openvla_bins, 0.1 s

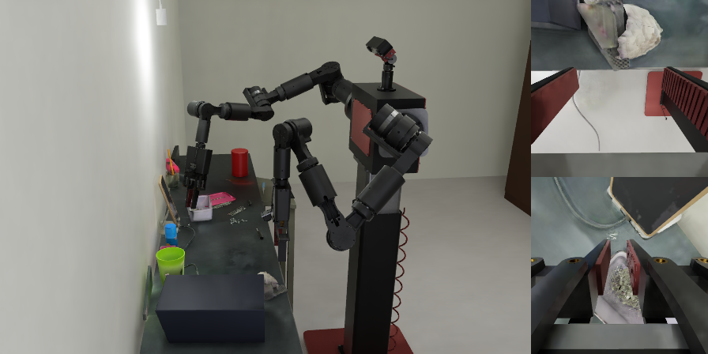R -283 103 1935, -17 98 8, -83 -19 52, 18. L 42 222 1483, -1 94 33, -9 -33 94, 86. Camera 839, 0 -94 -34

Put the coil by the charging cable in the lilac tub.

128 129 128 129 127 127 59 128 128 128 128 128 128 255
